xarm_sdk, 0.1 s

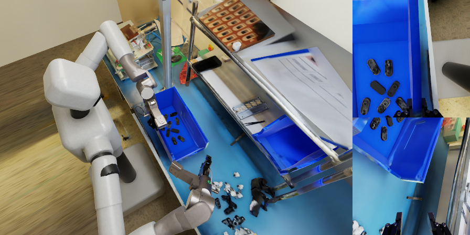R 382 -372 252, 55 56 -63, 58 29 76, 40. L 284 -76 171, -2 -32 -95, -100 5 0, 13. Camera 127 -551 1115, 25 44 -86, 87 -48 0
right.set_servo_cartesian([382.2, -372.2, 251.8, 129.5, -9.2, 128.0])
right.set_gripper_position(489)
left.set_servo_cartesian([283.5, -76.2, 170.9, -180.0, -18.9, -93.1])
left.set_gripper_position(151)

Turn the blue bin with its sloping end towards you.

right.set_servo_cartesian([382.0, -373.6, 250.8, 129.4, -9.4, 127.8])
right.set_gripper_position(499)
left.set_servo_cartesian([284.7, -70.8, 175.4, -179.8, -18.4, -95.3])
left.set_gripper_position(0)
